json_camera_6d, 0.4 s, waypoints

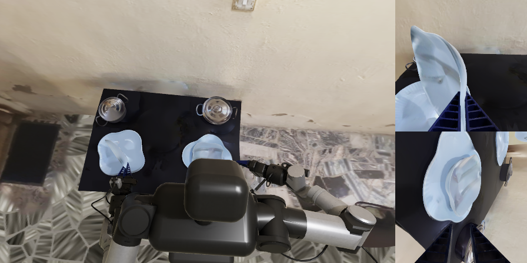R 212 161 1111, -77 -10 63, -53 -45 -72, 26. L -347 160 1065, -1 -89 45, 100 -1 0, 8. Camera 1234, -1 -31 -95
{"right": {"position": [0.212, 0.161, 1.111], "rotation": [-0.359, 0.887, -0.291, -0.528, -0.451, -0.720], "gripper": 0.026}, "left": {"position": [-0.347, 0.160, 1.065], "rotation": [-0.001, -0.448, -0.894, 1.000, -0.007, 0.002], "gripper": 0.008}}

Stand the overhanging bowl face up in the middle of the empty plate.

{"right": {"position": [0.212, 0.160, 1.111], "rotation": [-0.359, 0.887, -0.292, -0.528, -0.451, -0.720], "gripper": 0.026}, "left": {"position": [-0.382, 0.148, 1.081], "rotation": [0.510, -0.536, -0.673, 0.859, 0.268, 0.437], "gripper": 0.000}}
